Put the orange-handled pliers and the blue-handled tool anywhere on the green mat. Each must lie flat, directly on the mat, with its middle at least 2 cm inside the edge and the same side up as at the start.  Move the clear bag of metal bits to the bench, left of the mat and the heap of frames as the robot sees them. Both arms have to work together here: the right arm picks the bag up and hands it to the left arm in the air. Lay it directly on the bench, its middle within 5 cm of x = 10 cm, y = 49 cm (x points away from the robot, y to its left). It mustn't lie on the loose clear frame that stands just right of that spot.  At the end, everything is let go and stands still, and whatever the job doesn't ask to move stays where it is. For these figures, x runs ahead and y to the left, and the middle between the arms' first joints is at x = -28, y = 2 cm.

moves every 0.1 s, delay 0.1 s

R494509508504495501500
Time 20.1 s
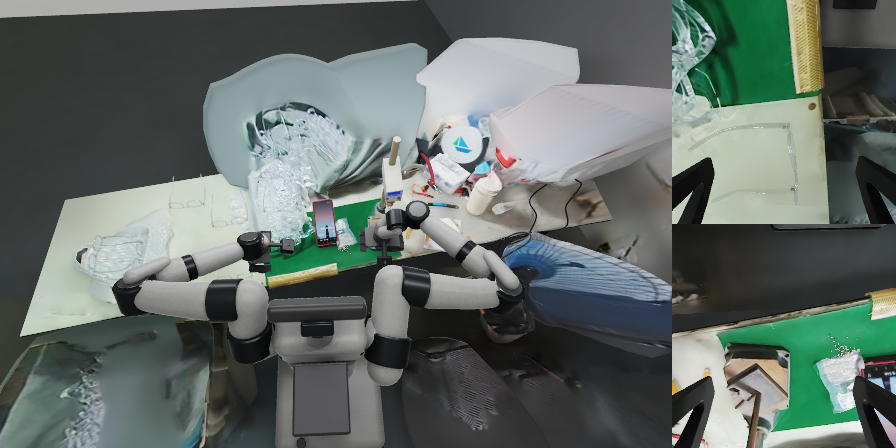C562 R537774371500600502400500498089e599712314 L442785368497600503507503400090e393697310

R487517517507489502500
R477528525511483505500
R472533531514479505500e482559517
R468536532514477506493e474565516
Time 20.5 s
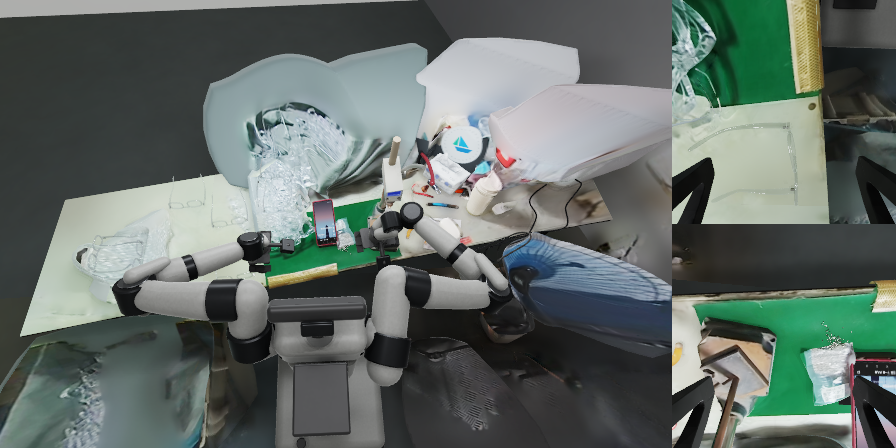C562 R532784381496598517403500476089e594728318 L442785368497600503507503400090e393697310

R467535533514477506493
R469537531512481507495
R470540527509485506500
R474537516503492505500e470533500
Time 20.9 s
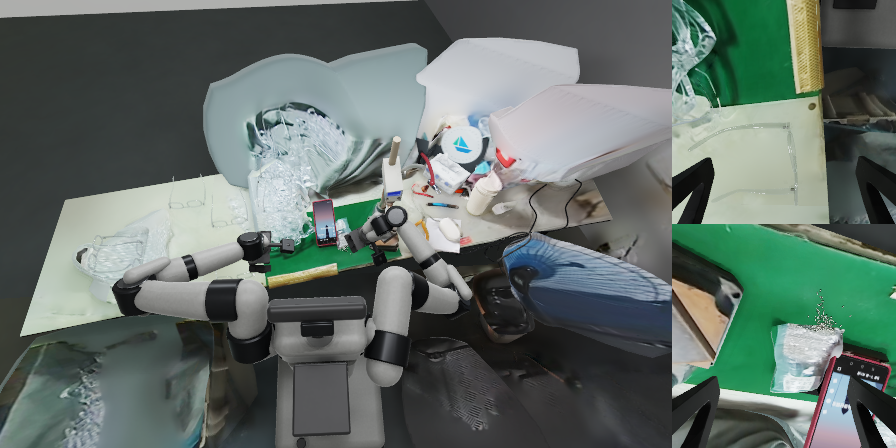C562 R522800393483594531413501450082e581752321 L442785368497600503507503400090e393697310

R482531513502496503500
R494514510
R502500506e504493504
R501496504e504494503
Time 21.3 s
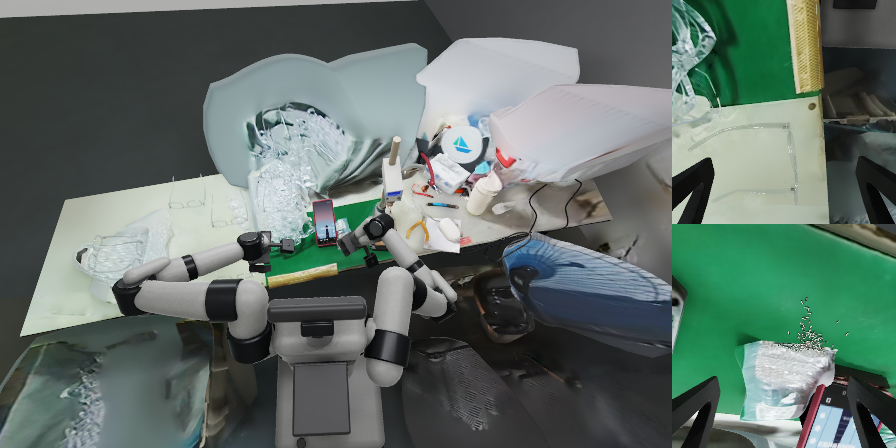C562 R517808396480593531416499446082e575757321 L442785368497600503507503400090e393697310

R501497503
R501499502
hold
hold
R498508505
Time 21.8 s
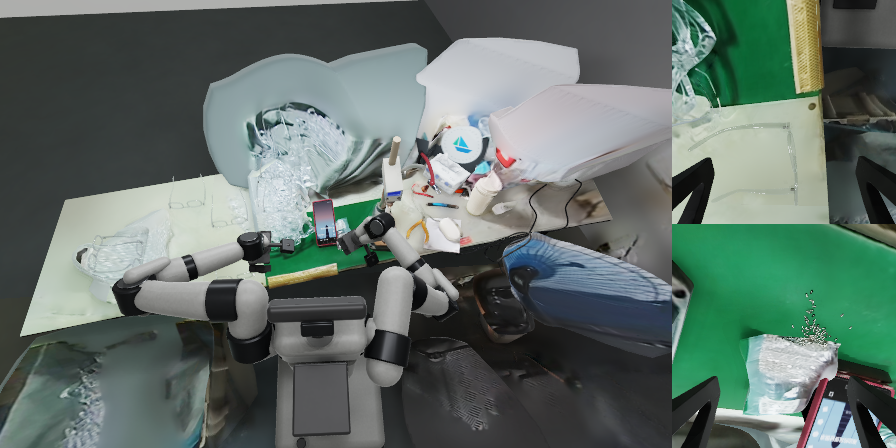C562 R517808396480593531416500446082e576756322 L442785368497600503507503400090e393697310

R495516508
R495519508e502488511
R493516508e503485513
R497509508
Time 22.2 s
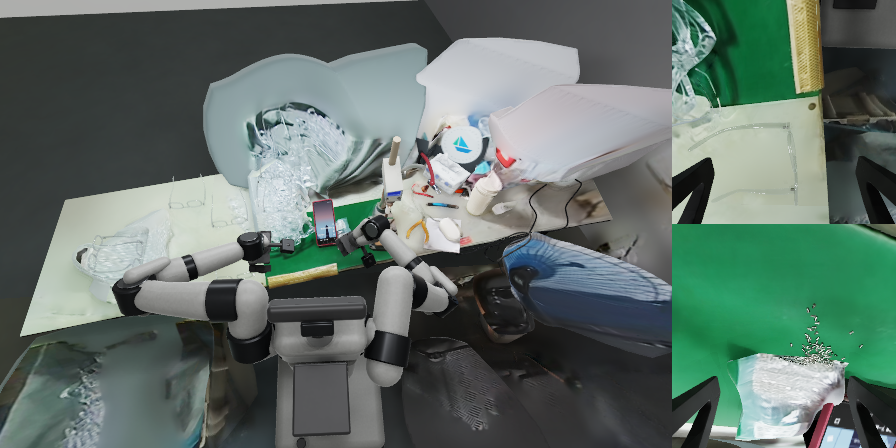C562 R514815398479593531416499446082e576754325 L442785368497600503507503400090e393697310

R501506507
R496504504e501490508
R494504502e502489508
R498500503
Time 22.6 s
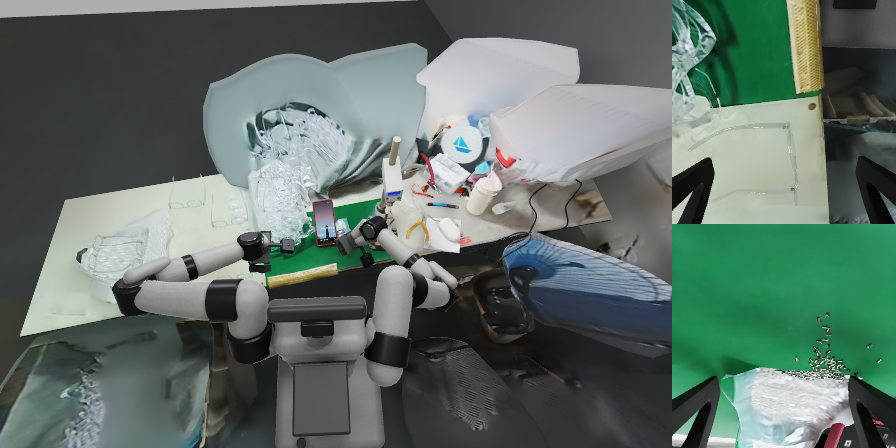C562 R514818400480593531416500446082e576751327 L442785368497600503507503400090e393697310

R502502502
R500504499499500501495
R498505498499500501495e503491504
R499504498499500500490e503491504
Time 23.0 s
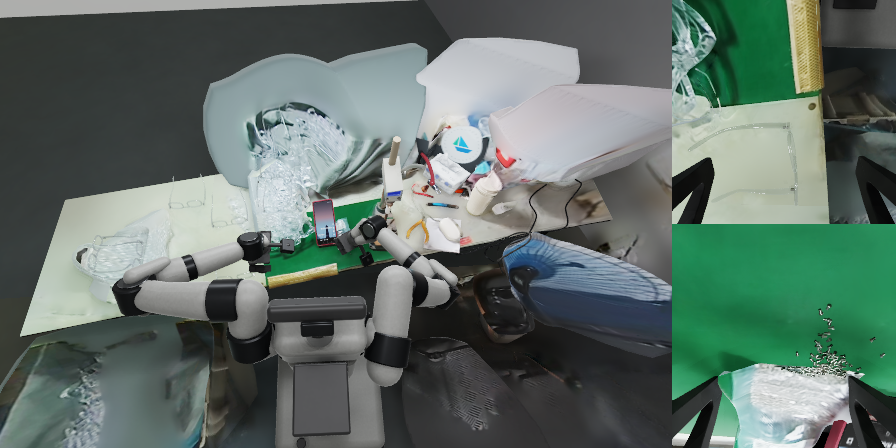C562 R513818401479592532415499447077e576749328 L442785368497600503507503400090e393697310

R504503498499500499490
R504503499500500499490
R503503499500500499490
R502503497499500499490
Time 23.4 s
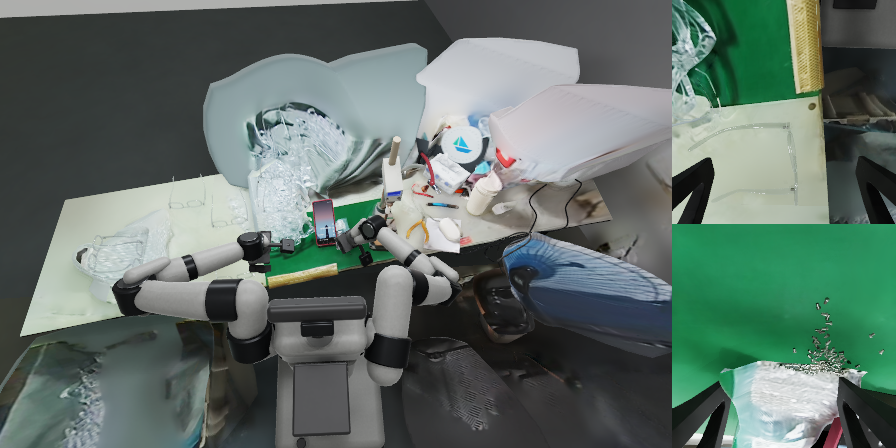C562 R514818401479592532415499447063e577747329 L442785368497600503507503400090e393697310

R501502498499500500490
R501502499500500500490
R501503498500500500490
R500504497499500500490
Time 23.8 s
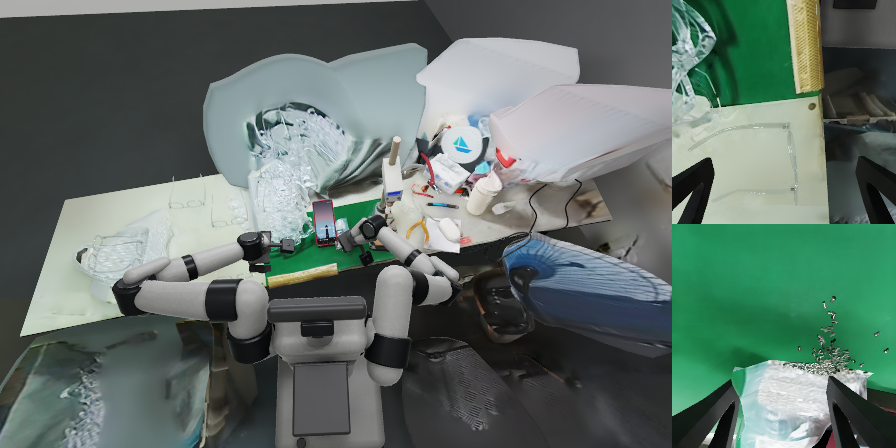C562 R514818402480592532415500447052e577747330 L442785368497600503507503400090e393697310

R499504496499500500490
R499503497499500500490
R498504496499500500490
R498504496499500500490
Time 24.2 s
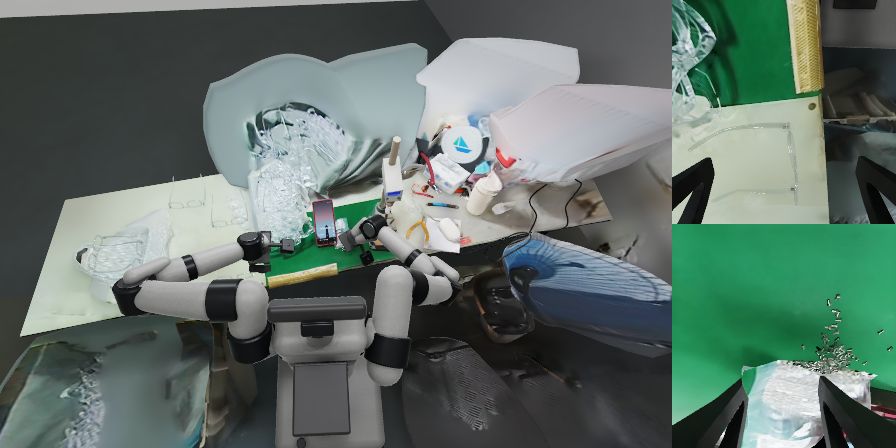C562 R514818402480592533415500447042e577746330 L442785368497600503507503400090e393697310

R499504496499500500490
R499505496499500500490
R498505495499500500490
R498505495499500500490
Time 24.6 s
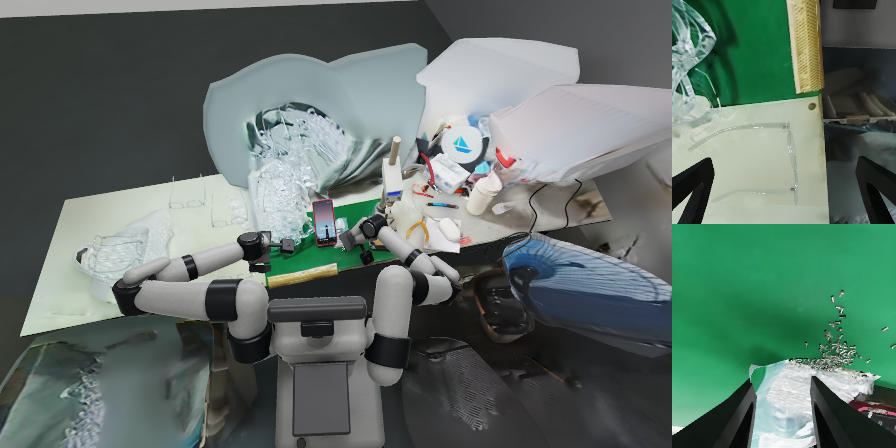C562 R514817402480592533415501447031e577746330 L442785368497600503507503400090e393697310

R498506495498500500490
R498506494498500500490
R499506494498500500490
R499507493498500500490
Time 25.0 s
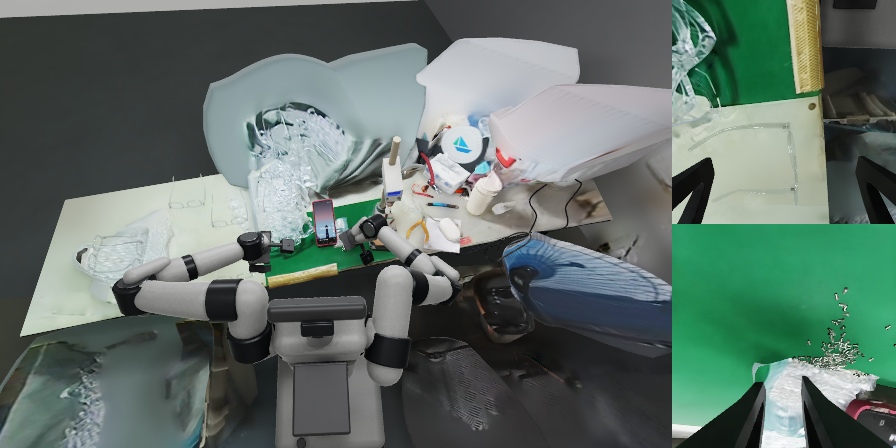C562 R515817403481592534415501448020e577746330 L442785368497600503507503400090e393697310

R498507493498500501490
R498506493498499501495
R497506493498499501495
R497506493498499501495
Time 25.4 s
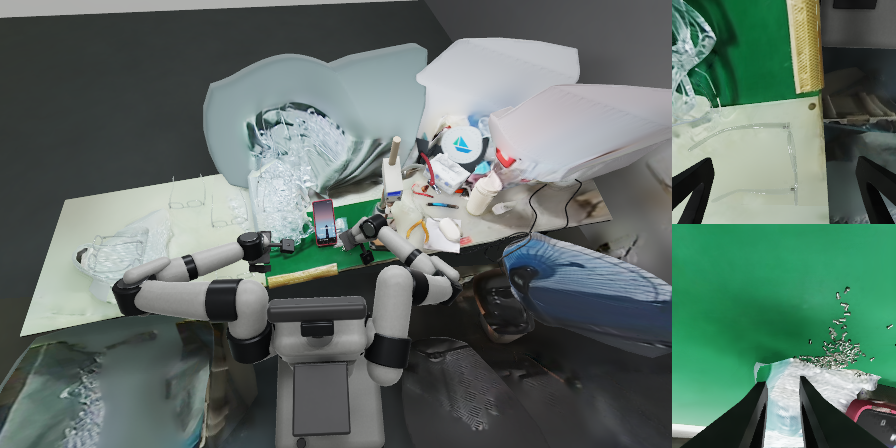C562 R515817403481592534415501448020e577746330 L442785368497600503507503400090e393697310

R503506494498500501505
R509506496
R514506497
R520506498e509485501
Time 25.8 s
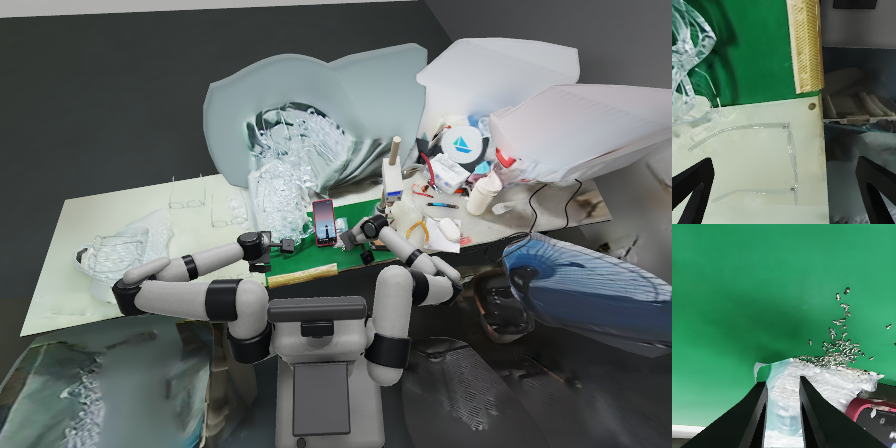C562 R515817403477592533415498447020e578745329 L442785368497600503507503400090e393697310

R525506500498500498500e510482502
R531506502498501496500
R526507501499502496500
R517507499499501497500
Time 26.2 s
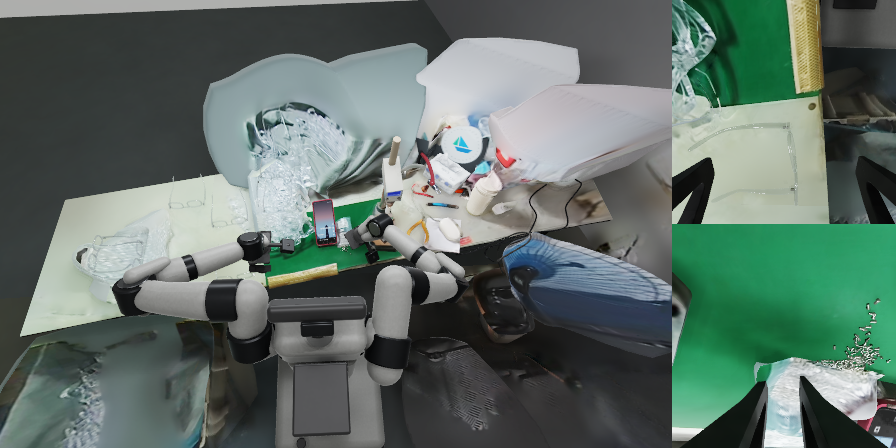C562 R519817403476592532416497446020e580741330 L442785368497600503507503400090e393697310

R513506498499501497500
R513506498499501497500
R512506498499501497500
R512506498499501497500
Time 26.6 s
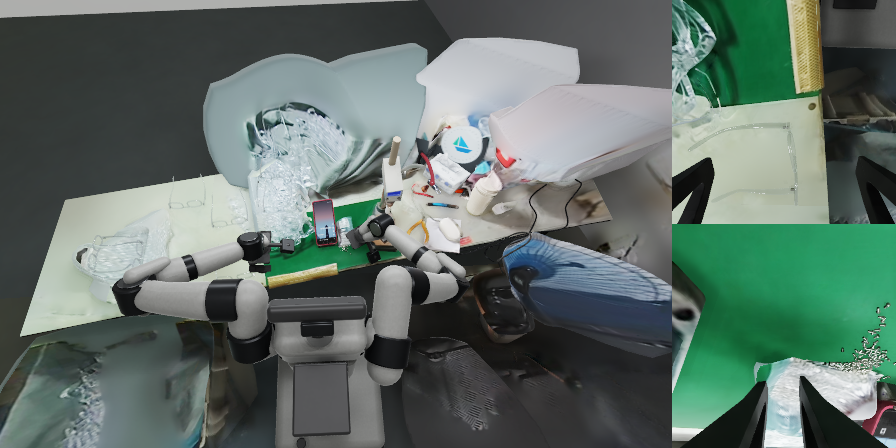C562 R520817404476592532416497446020e580741330 L442785368497600503507503400090e393697310

R512506498499501497500
R512506498499501497500
R511506498499501497500
R511506498499501497500
R512506498499501497500
R512506498499501497500
R511506498499501497500
R511506498499501497500
R513505498499503497500
R514503498499504497500
R514503499499505497500
R511502499499505497500
R507501499499503497514e502494501
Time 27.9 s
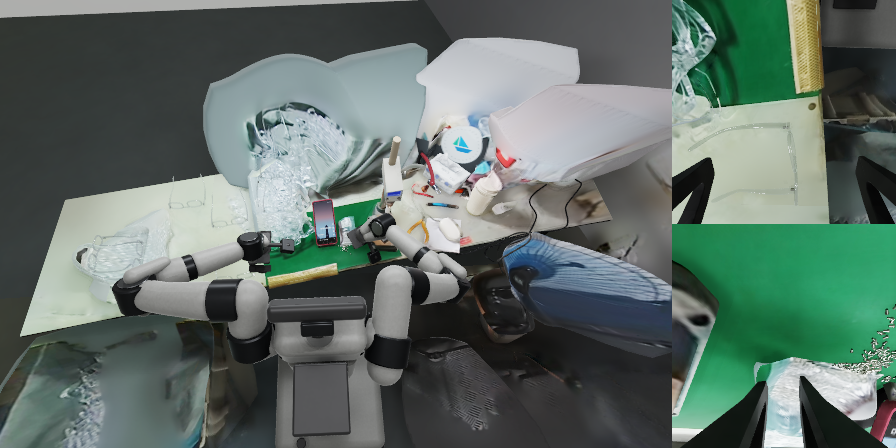C562 R522817404479592533413498451020e581740329 L442785368497600503507503400090e393697310

R505500498500501498510e502493501
R506491496500501498513
R507481494500502498507
R500479495502507500517
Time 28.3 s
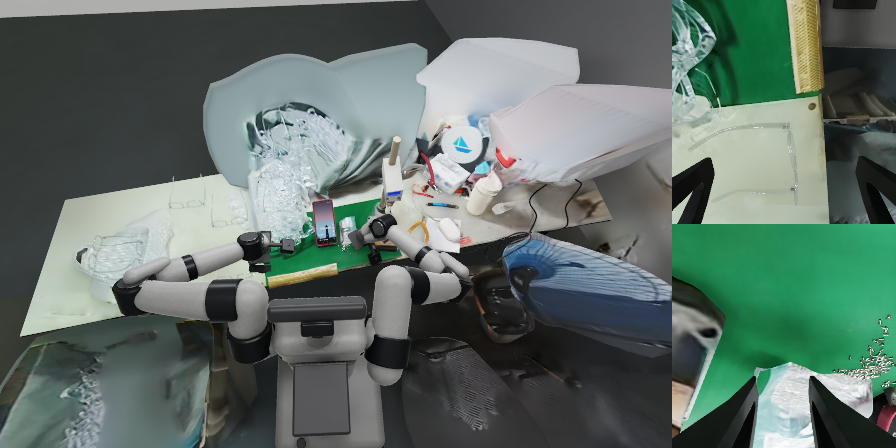C562 R524816400482593531412499453035e583739328 L442785368497600503507503400090e393697310

R495481499504513501514
R494486499504515501519
R494491497503515500513
R494490499504515500518
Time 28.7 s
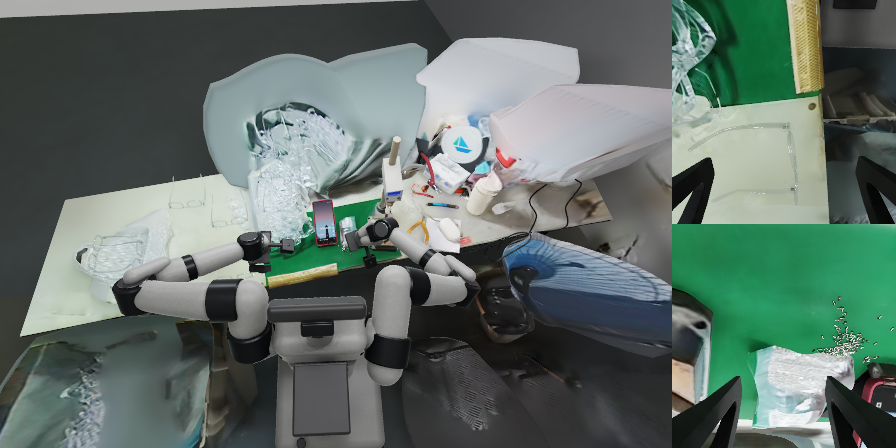C562 R521811398489592537404500471059e586738325 L442785368497600503507503400090e393697310

R493489498504515501513
R494490497503514501517
R494492496503513501511
R496494499502507501506
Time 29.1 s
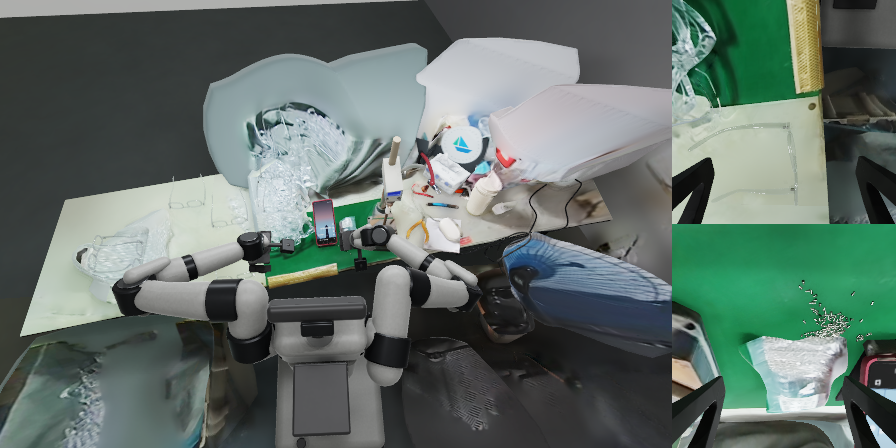C562 R519808397497590543400500492080e587739323 L442785368497600503507503400090e393697310

R497496500
R500496503
R500496503
R500496503
R500496503
R500496502
R500497501
R500498501
R500498502
R500498501
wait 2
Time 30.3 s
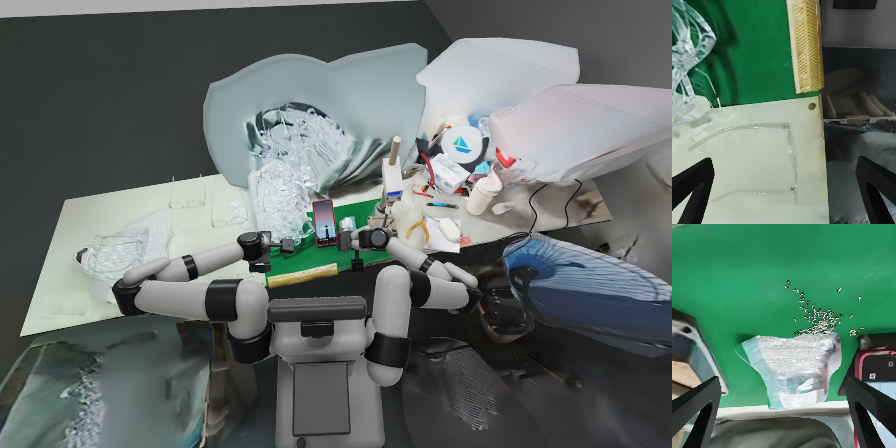C562 R518807397496590543400499493080e587740322 L442785368497600503507503400090e393697310

hold
hold
R501503508500497500500
R502506516500494500500
R500510519501495500500
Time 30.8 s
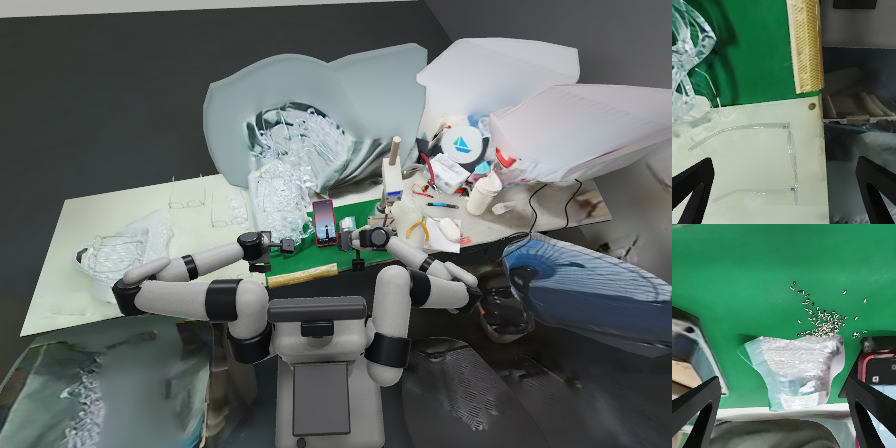C562 R520809399496591542401501490080e586740323 L442785368497600503507503400090e393697310

R495512514501497501500
R493516509
R495517508
R494513506
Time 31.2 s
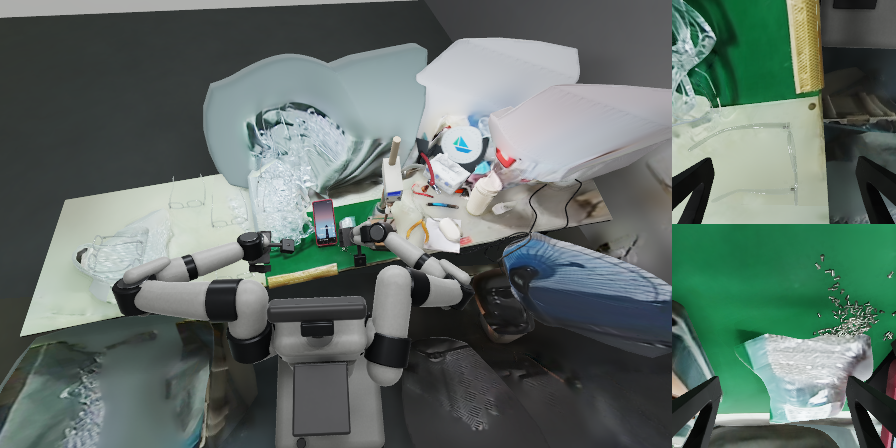C562 R520814405496590544401501488080e583743326 L442785368497600503507503400090e393697310

R494510503
R494508502
R496508501
R496507500
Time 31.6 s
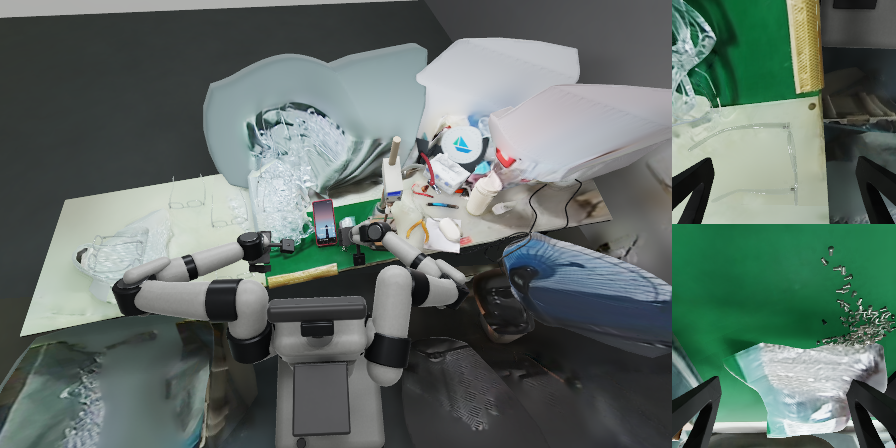C562 R520817406495590544401501488080e581745327 L442785368497600503507503400090e393697310

R496506499
R496506498500499501495
R496506498500499501495
R496505498499499501490
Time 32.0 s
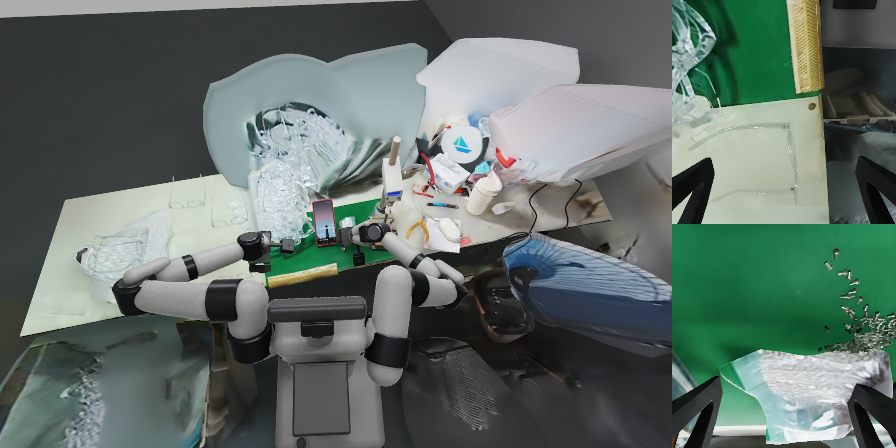C562 R520818407496590544401501488076e580746327 L442785368497600503507503400090e393697310

R496504498499499501490
R497504498499499501490
R499503498499499501490
R499503498499499500490
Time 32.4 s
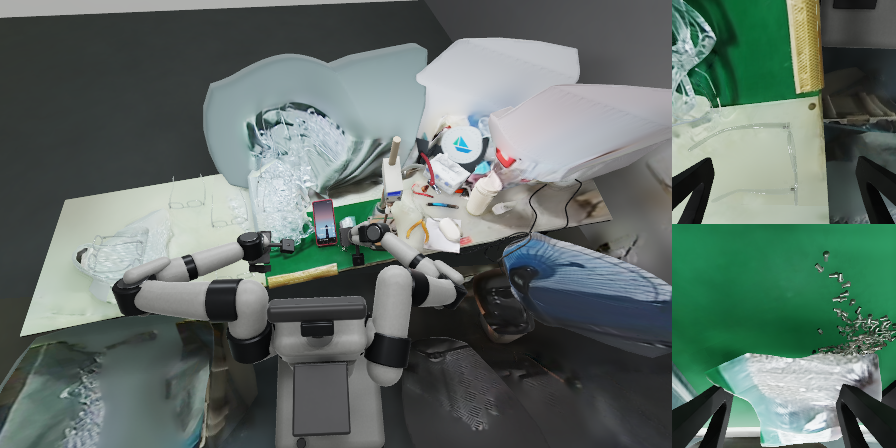C562 R519818407494590544401500487062e580746327 L442785368497600503507503400090e393697310

R500503498500500500490
R500503499500500500490
R500502499500500500495
R500503498500500500495
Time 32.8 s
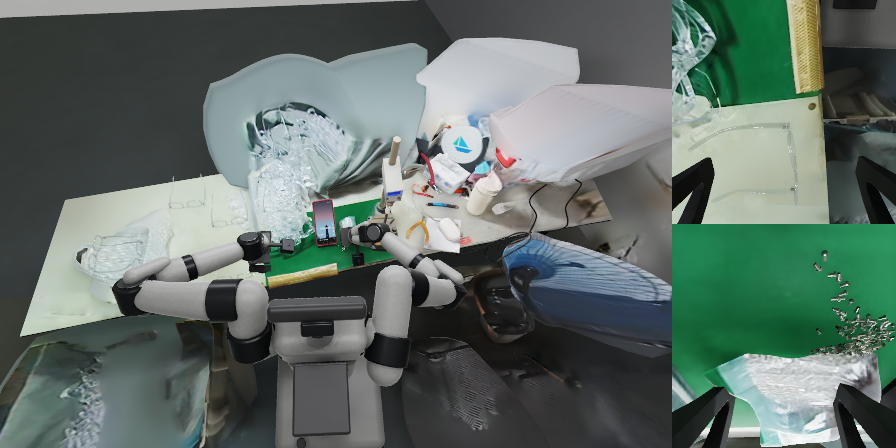C562 R519818407494590544401500487061e580746327 L442785368497600503507503400090e393697310

R500502499500500500495
R500502498499500500505
R500502498
R501502498
R501502499
R500502499
R501502499
R501494497 L506496505499504496500
R501485495 L513492511497508492500
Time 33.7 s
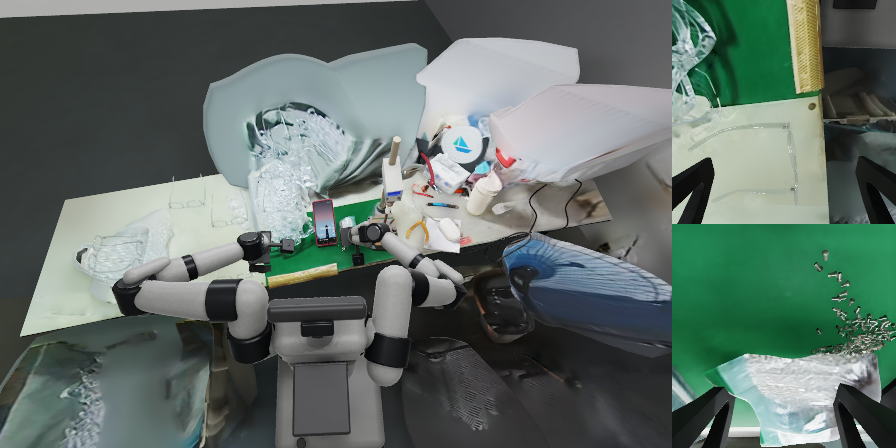C562 R519818407494590543401500487061e581745326 L444785368499600502504502400090e393697310

R500473487 L517486517495511489500
R501465482 L520485519494513486500
R491460481502492500500 L523483520494515485500e504497510
R482458482502485499500 L524484520493516485500e506502515
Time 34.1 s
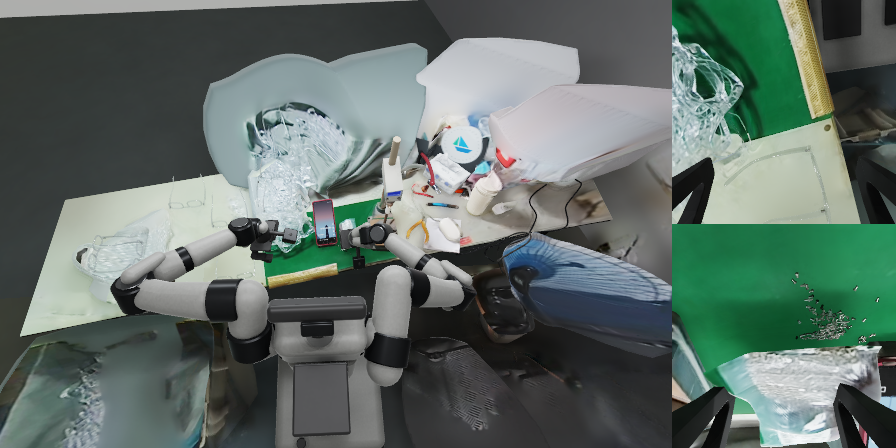C562 R518808399492590542401499484061e585740325 L451778377518598495485498401090e393697312

R471456483501479500500 L527483519493516484494
R464455485502476501500 L528480523494516484494
R462455486502475501500 L527484520493516484500
R458454484501474502500 L528487517492516484500
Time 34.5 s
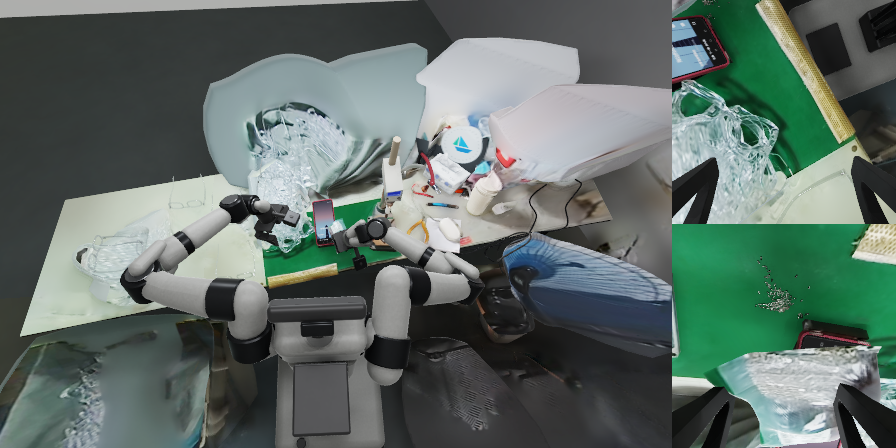C562 R508794390482591537411501454061e586732328 L461770386536591481462496408084e396701321

R458453485501475502500 L528485517493516484500
R459454485502475502500 L528484518493516484500
R465462487502479502500 L524488514494513487500
R472470489501484502500 L520492510496510490500e519509521
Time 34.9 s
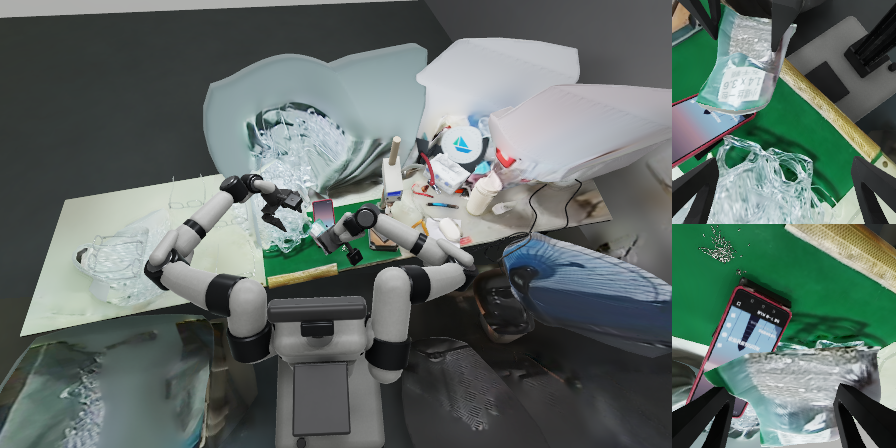C562 R494779385470590530430500429061e582728335 L470764394549580465443499418084e402710330

R484482493501491501500 L512496503498506494500e511500511
R491490496501496501500 L504498500
R496495497 L501496499
R497495498 L500498499
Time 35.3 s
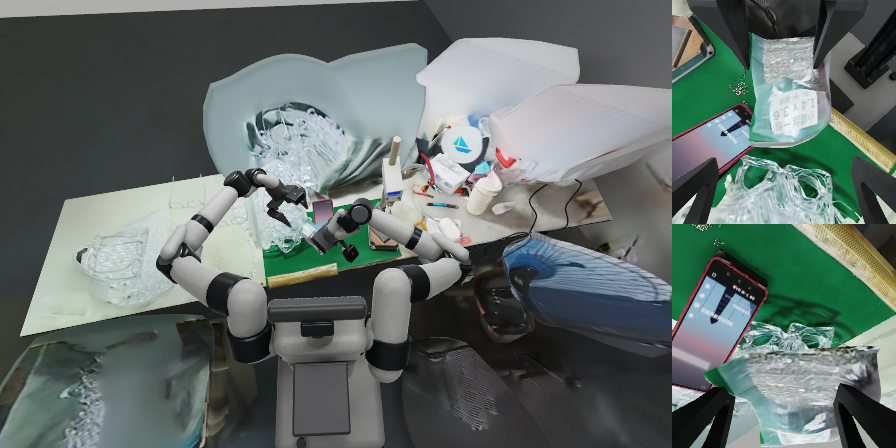C562 R491776383467590528435500424061e580727338 L473764396551577462440501420084e405712334

R497495499 L501498498
R497495499 L500498499
R497495499 L500499499
R497496499
R498498499
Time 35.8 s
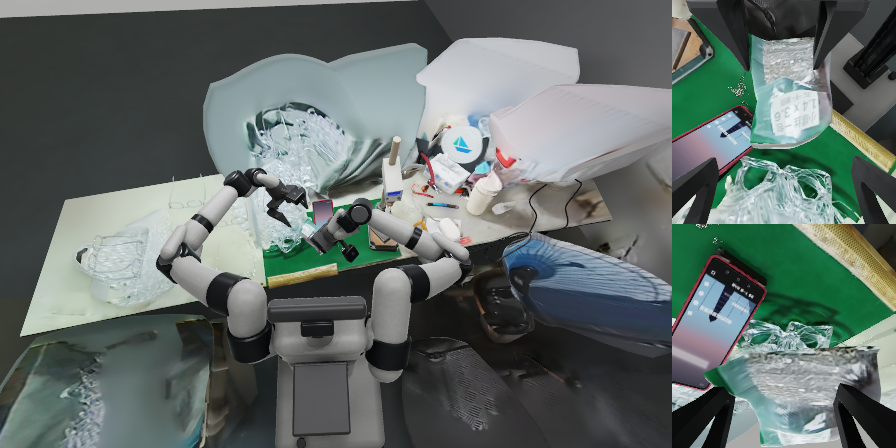C562 R490775383467590528436500423061e580727338 L473763395551577462439501421084e405712334

hold
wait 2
L505508496
L510516492
L514522489
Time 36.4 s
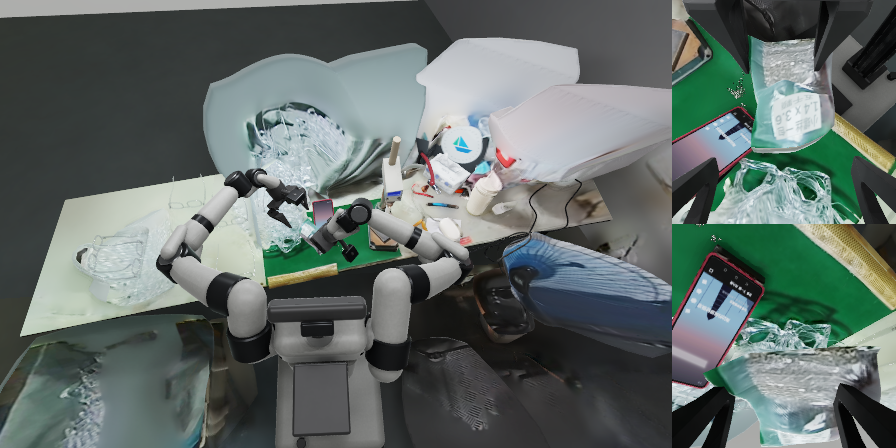C562 R490775383466590528436500423061e579727338 L474765394551577461438501422084e405712334

L514525490e503501501
L513524491e504500502
L512519494
L508505502502498500495
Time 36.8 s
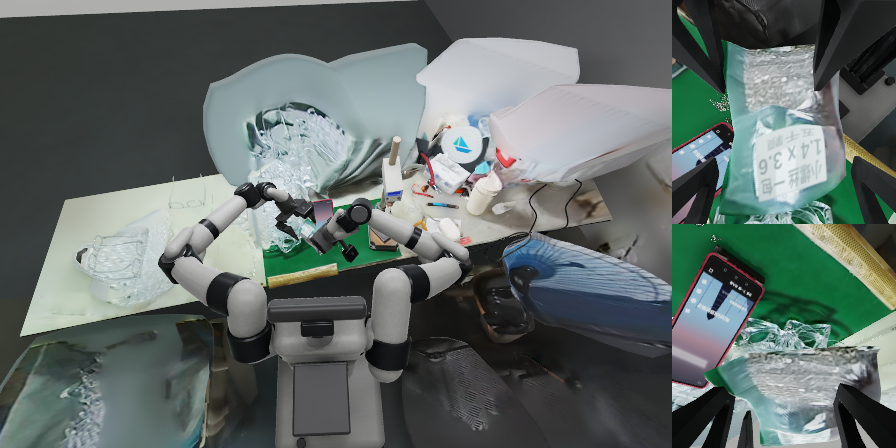C562 R490775383466590528436500423061e579727338 L479774389551576460438499421084e406713334

L503503502501499500495
L502503502501499500490
L501502502501499500490
L501502502501499500490
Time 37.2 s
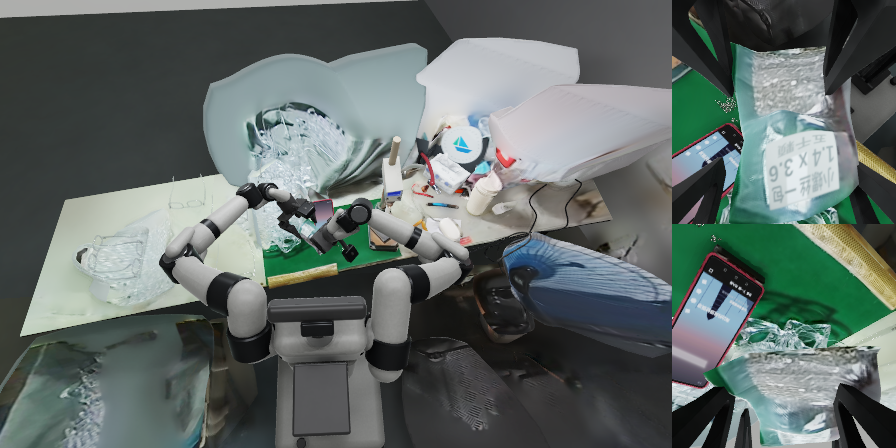C562 R490775383466590528436500423061e579727338 L480774389551576460438500421070e406714335

L501503502501499500490
L501502501501500500490
L501501500500500500490
L500501500500500500490
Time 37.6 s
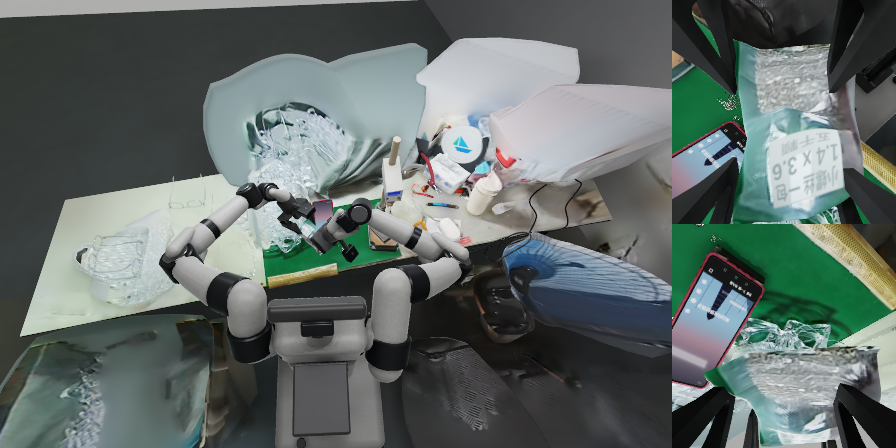C562 R490775383466590528436500423061e579727338 L480774389551577461439500421055e406714335

L500500500500500500490
L500499501500500500490
L500500501500500500490
L500500500500500500495
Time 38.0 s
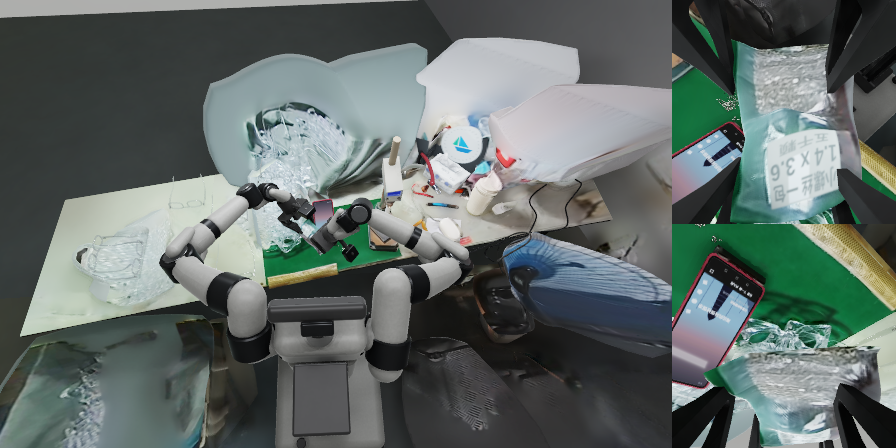C562 R490775383467590528436500423061e579727338 L480775389551577461439500421051e406714335

R500500500500500500522 L500499501500500500495
R500500500500500500522 L500499501500500500495
R500500500500500500514 L500500500500500500505
hold
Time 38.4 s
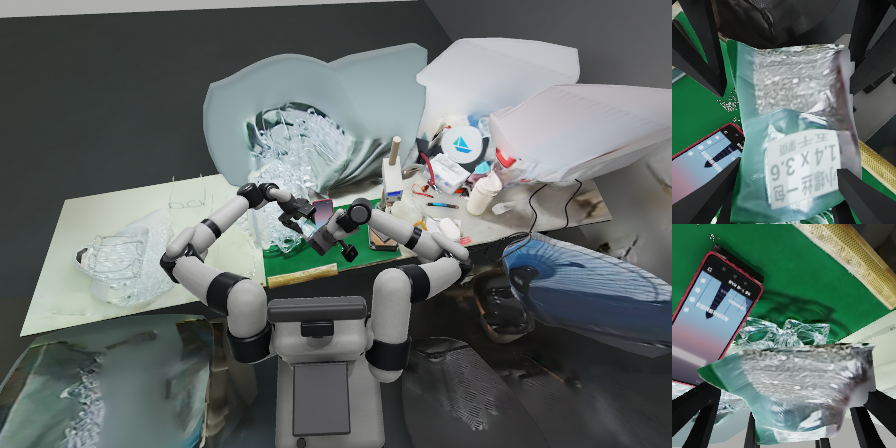C562 R490775382466590528436500423082e580726337 L481775389551577461439500421051e407714335

R512500491e512488491
R522498482e522482481 Le502492501
R541504483498508497500 Le502491501
R551511488496515496500 L501498501
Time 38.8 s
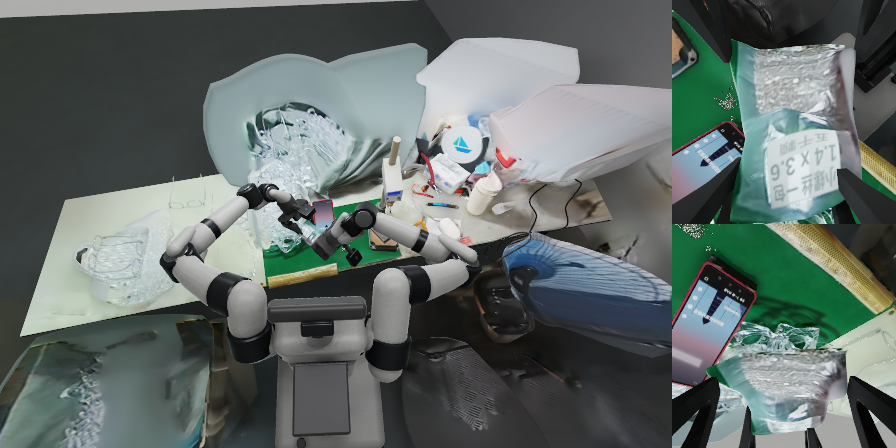C562 R495773376465590527435498424082e586721332 L479776389550577460439498421051e406712334

R558519498494523494495 L488497501501493499500
R559524506492528493495 L473500500501485499500
R559526510492530493490 L448507498499476501500
R559526508491529493490 L433512496498471502500
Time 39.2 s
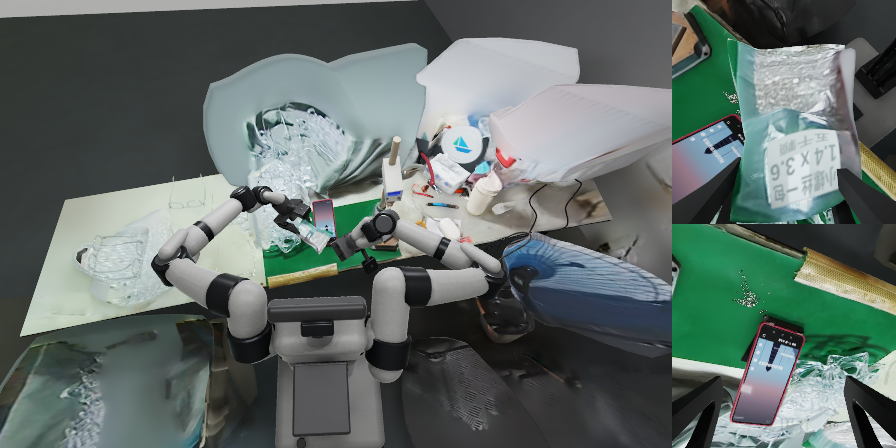C562 R516780378480594527413496451074e594712322 L472775390558576472454503411051e401708327

R555524509492529495490 L430511494498469501500
R553522510494530496490 L431511494498468501500
R548520509495530498490e503486489 L431514492498467501500
R544518510496530500491e502489491 L432514492498467501500
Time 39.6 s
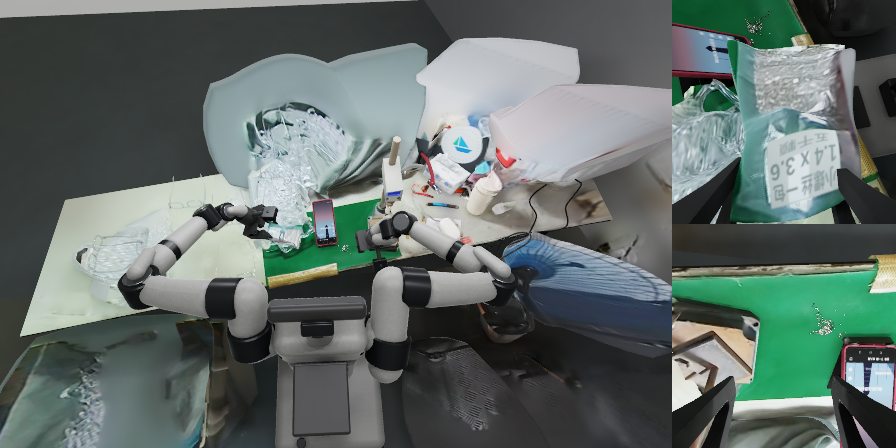C562 R534789382493597523401495491057e596707317 L446777388565576499496503400051e393698311

R542513514498530501490 L433516491498466501500
R541511516499530502492 L434517490499464500500
R541515511498530502491 L435520488498463500500
R540515511498530502494 L435523486498463500500
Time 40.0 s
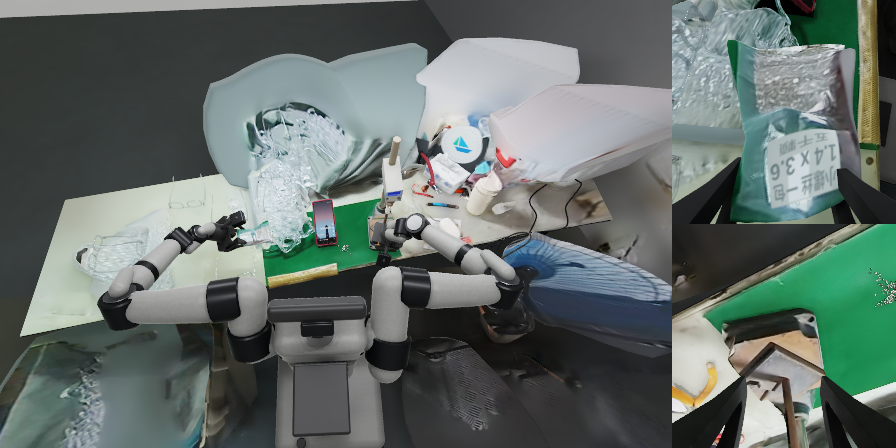C562 R548793389497597523406490533044e597705315 L421783385558576530544502410051e391692300

R540515513498530502492 L436523487499463501500
R542515514498530502495 L434523486498462501500
R544518521499522503494 L434522486498462500500
R545520529500515503500 L434522486499462501500
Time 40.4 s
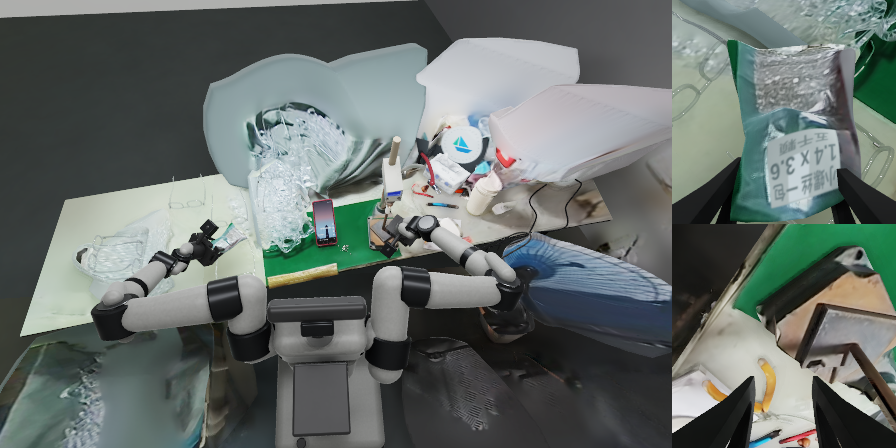C562 R564798397501598522426486566035e597708315 L397790382536575555583501444051e390690295

R539520534502508504500 L434524484499463501500
R529520533502502504500 L436523484499463500500
R522518527502500503500 L452531487499474501500
R517515521502499502500 L470541490499486501500
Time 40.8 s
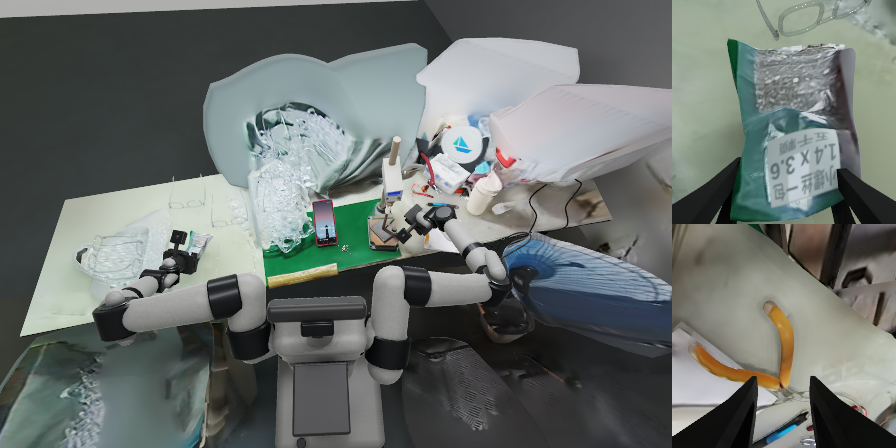C562 R579804412498597525433480571033e595716320 L372799377506575565599502488051e390695296

R507510510 L488545494498494499500
R502505503 L493539497
R500503499 L494526499
R502502498 L495517499
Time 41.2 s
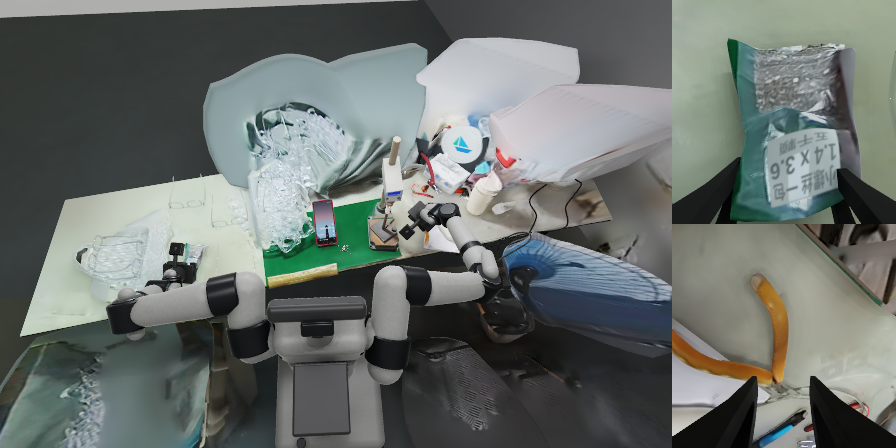C562 R580806415496596526432478570033e593720323 L369815375504577564600500493051e389704301

R503502498 L497509498
R504502498 L497503498
R503502499 L496500498
L495499498
